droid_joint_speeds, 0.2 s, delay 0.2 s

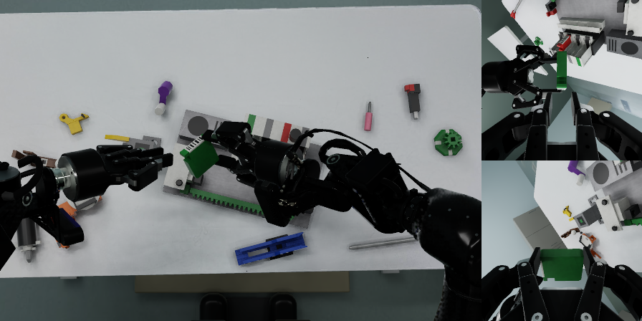R joints 111 -7 -49 85 -128 -19 -14, 420 71 238, 33 78 -53, -55 -29 -78, 60. L joints -102 61 32 -92 -127 27 31, 393 157 291, 31 -78 -54, 51 61 -60, 27. Camera 186 27 1243, 21 0 -98, -1 -100 0

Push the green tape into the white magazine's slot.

[0.00, 0.00, 0.00, 0.00, 0.00, 0.00, 0.00, 0.79, 0.11, -0.22, -0.03, 0.04, -0.11, -0.16, -0.11, 0.68]
